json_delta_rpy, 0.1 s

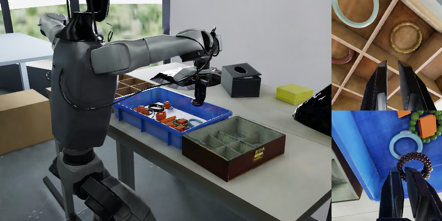R 317 -132 102, -2 -1 -100, 23 97 -2, 6. L 189 312 96, 0 -1 -100, -59 81 -1, 11. Camera -386 -800 454, 59 71 -37, 77 -64 0

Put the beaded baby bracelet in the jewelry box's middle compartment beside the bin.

{"right": {"position": {"x": -0.2, "y": -0.8, "z": -0.4}, "grip": 0.00}, "left": {"grip": 0.14}}
